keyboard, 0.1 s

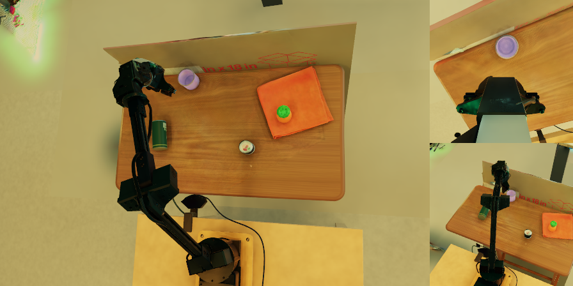R -381 768 274, 0 100 5, 91 2 -40, 25. Camera 879, -30 94 16, 95 30 0

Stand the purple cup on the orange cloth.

> d4 f2 w2 e2 x1
